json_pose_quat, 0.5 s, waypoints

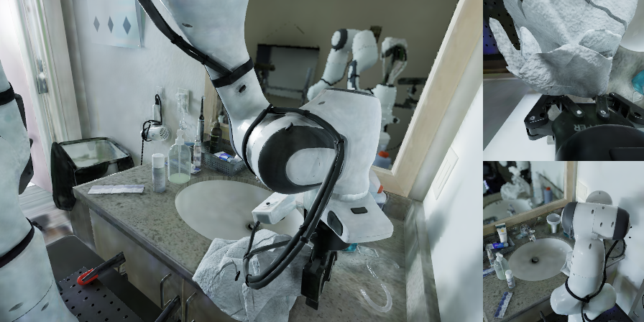R 317 -363 42, 2 -11 -99, 100 -6 2, 65. Camera -35 -369 403, 80 45 -39, 53 -84 11
{"arm": {"position": [0.317, -0.363, 0.042], "rotation": [0.046, 0.727, 0.684, -0.031], "gripper": 0.065}}

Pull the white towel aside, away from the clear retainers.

{"arm": {"position": [0.312, -0.331, 0.046], "rotation": [0.029, 0.731, 0.682, -0.028], "gripper": 0.066}}
